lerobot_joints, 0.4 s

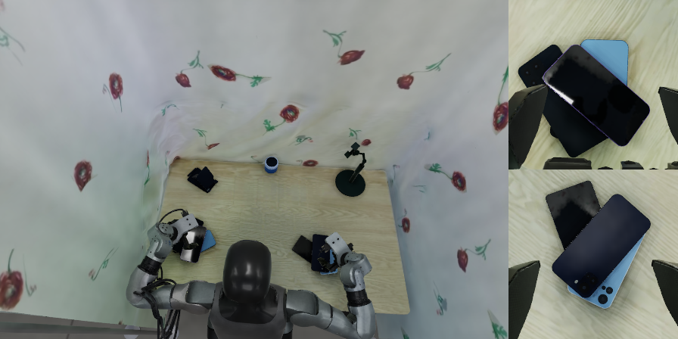R joints 7 -63 -36 -36 18 68 71, 198 -265 126, 38 32 -87, 62 -79 -2, 82. L joints 0 78 27 -28 -24 58 -72, 216 236 127, 26 -42 -87, -83 -56 2, 82. Camera -86 -6 1206, 48 3 -87, 9 -100 1
{"right_j1.pos": 7.3, "right_j2.pos": -62.5, "right_j3.pos": -35.7, "right_j4.pos": -35.9, "right_j5.pos": 18.1, "right_j6.pos": 67.7, "right_j7.pos": 71.1, "right_grip.pos": 100, "left_j1.pos": 0.5, "left_j2.pos": 78.3, "left_j3.pos": 27.1, "left_j4.pos": -28.4, "left_j5.pos": -24.3, "left_j6.pos": 57.7, "left_j7.pos": -72.3, "left_grip.pos": 100}

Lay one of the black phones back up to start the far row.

{"right_j1.pos": 4.3, "right_j2.pos": -63.2, "right_j3.pos": -32.0, "right_j4.pos": -35.1, "right_j5.pos": 17.8, "right_j6.pos": 69.1, "right_j7.pos": 68.8, "right_grip.pos": 100, "left_j1.pos": -3.7, "left_j2.pos": 83.2, "left_j3.pos": 19.1, "left_j4.pos": -23.4, "left_j5.pos": -23.8, "left_j6.pos": 49.3, "left_j7.pos": -75.3, "left_grip.pos": 100}
